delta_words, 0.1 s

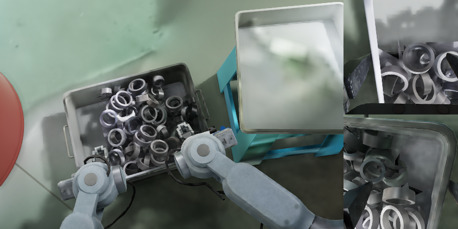R 48 1091 325, -7 93 35, 40 35 -85, 92. L -178 1087 256, -7 94 34, -27 -34 90, 90. Camera 1195, 0 93 36, 100 0 0

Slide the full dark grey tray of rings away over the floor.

R left 4 up 15 away 24 tipaway 4 close 2 L left 8 up 9 away 17 tipaway 2 tipleft 1 close 1
